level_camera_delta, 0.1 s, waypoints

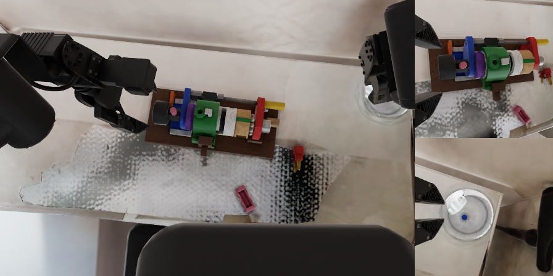R 328 777 258, 21 97 7, 18 3 -98, 23. L -113 749 216, 43 90 -5, -20 4 -98, 66. Camera 855, 0 98 21, 100 0 0

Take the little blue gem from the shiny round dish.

R525505503498482494501 L504520505494493496501
